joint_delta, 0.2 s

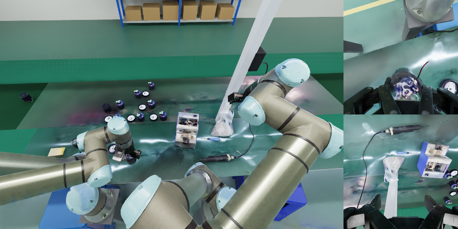R joints 44 -127 111 -96 -70 -41, 378 -366 424, 49 1 -87, -1 100 1, 87. L joints 27 -125 145 -109 -90 -50, 219 170 123, -1 3 -100, 21 98 3, 56. Camera -120 -63 926, 63 2 -77, 4 -100 1

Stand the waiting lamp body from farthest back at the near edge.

L464465528490496444485
